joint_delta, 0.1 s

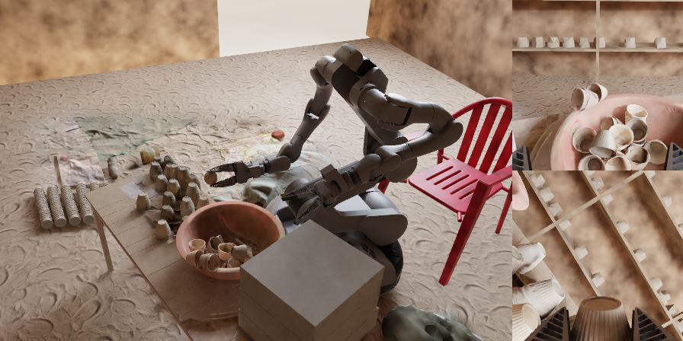R joints -73 -35 -30 -107 -32 -15 -37, 522 -194 144, 100 4 2, 0 -52 86, 56. L joints 127 -3 -8 -163 -6 16 -6, 346 249 259, 94 -2 -34, -1 -100 2, 119. Camera 912 1414 1310, -29 -77 -56, -94 35 0

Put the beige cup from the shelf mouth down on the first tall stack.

R536559532549637615496496 L500500500500500500500499
